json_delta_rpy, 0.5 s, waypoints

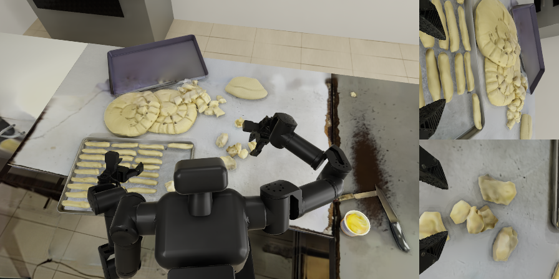R 440 -254 88, 3 34 -94, 100 -9 0, 73. L 374 337 169, 78 -21 -60, -27 -96 -1, 95. Camera -200 -35 1274, 51 -1 -86, -6 -100 -3

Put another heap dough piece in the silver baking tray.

{"right": {"position": {"x": 5.2, "y": 21.3, "z": -57.9}, "rotation": {"roll": 0.0, "pitch": 0.1, "yaw": -4.6}, "grip": 0.72}}
